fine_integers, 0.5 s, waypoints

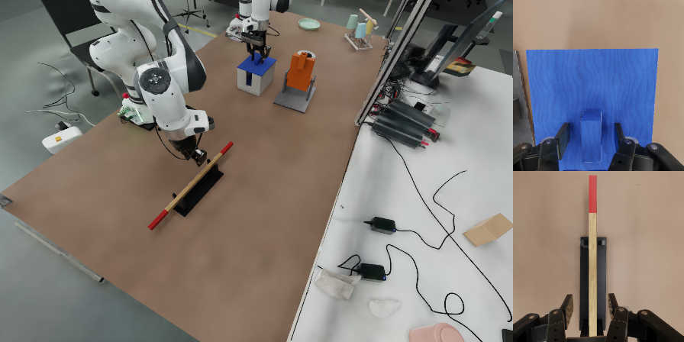R 467 -768 197, 1 16 -99, 100 -7 0, 48. L 335 19 153, 0 1 -100, -100 1 0, 57. Camera 854 -1140 861, -21 54 -82, 89 45 7
46698,-76782,19662,-22180,-20617,-1744,4786,33482,1858,15308,-22060,22327,90,5691

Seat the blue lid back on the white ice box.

46709,-76764,19658,-22174,-20620,-1765,4811,33420,1951,24725,-22038,22347,86,5755
